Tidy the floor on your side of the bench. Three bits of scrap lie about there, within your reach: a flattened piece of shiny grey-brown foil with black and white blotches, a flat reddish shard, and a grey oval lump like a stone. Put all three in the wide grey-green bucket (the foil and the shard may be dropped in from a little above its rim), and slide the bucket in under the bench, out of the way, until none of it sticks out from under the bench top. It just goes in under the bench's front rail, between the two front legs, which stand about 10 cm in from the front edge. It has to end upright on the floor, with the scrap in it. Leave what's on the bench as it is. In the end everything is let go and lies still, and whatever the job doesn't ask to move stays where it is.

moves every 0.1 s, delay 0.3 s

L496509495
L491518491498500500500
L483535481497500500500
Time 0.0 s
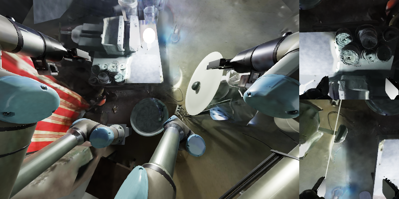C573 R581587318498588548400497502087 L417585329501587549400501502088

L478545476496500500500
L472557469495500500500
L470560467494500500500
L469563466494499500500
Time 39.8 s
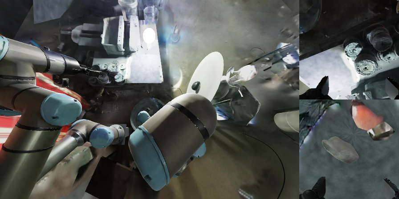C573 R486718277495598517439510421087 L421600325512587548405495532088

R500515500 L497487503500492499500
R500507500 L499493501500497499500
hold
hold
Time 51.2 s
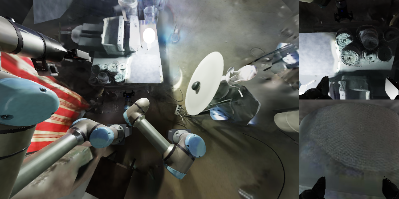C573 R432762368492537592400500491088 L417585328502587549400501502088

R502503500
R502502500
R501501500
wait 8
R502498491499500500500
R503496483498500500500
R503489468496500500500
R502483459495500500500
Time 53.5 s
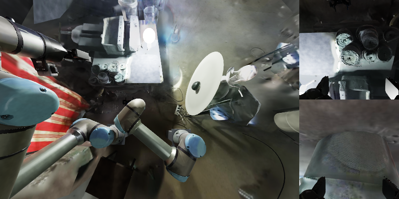C573 R437753337493552585400500492088 L417585328502587549400501502088

R497497500
R498498500
R498498500
R498498500
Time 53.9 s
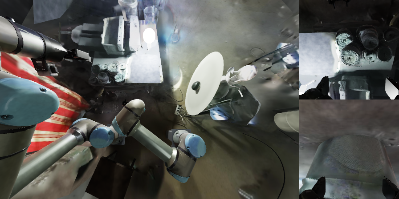C573 R437752332493553584400500491088 L417585328502587549400501502088

R498498500
R498498500
R498498500
R498498500
R498498500
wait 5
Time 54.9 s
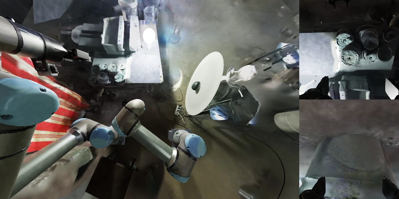C573 R436751332492553584400499491088 L417585328502587549400501502088

hold
hold
hold
hold
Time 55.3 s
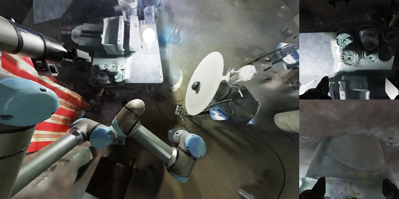C573 R436751332492553584400499491088 L417585328502587549400501502088

hold
hold
hold
hold
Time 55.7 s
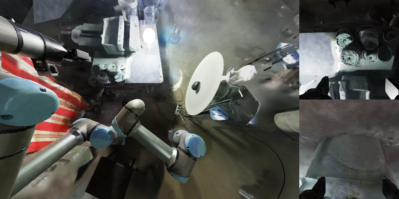C573 R436751332492553584400499491088 L417585328502587549400501502088

hold
hold
hold
hold
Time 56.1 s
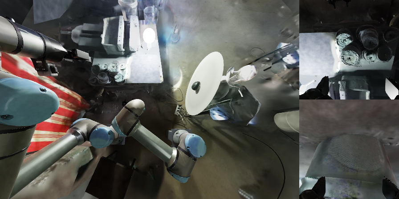C573 R436751332492553584400499491088 L417585328502587549400501502088

done
